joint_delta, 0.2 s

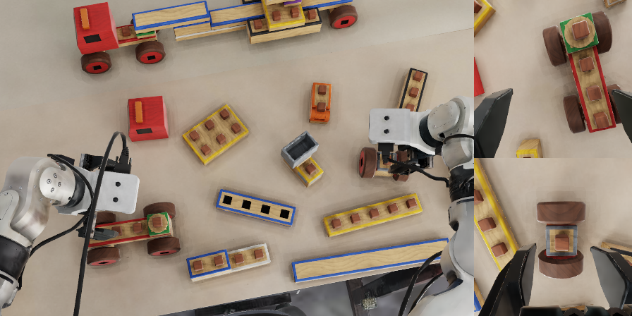R joints -77 -64 71 51 24 -2 81, 333 -258 73, 4 26 -97, 98 -18 -1, 46. L joints -102 80 -101 5 -37 -2 -68, 288 170 110, 2 -40 -92, -97 23 -12, 80. Camera 70 17 929, 31 -3 -95, -10 -100 0

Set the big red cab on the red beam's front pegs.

R500500500500500500500501 L482447505544578442492500
